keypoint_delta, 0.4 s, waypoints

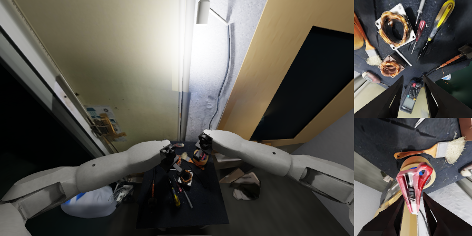R 187 645 403, 13 98 17, -76 -1 64, 40. L -44 633 288, 1 100 4, -67 4 -74, 44. Base. Camera 751, 0 65 76, 100 0 0

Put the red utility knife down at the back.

R479507563476501502553501461 L530511397482497500511502479 B500500500
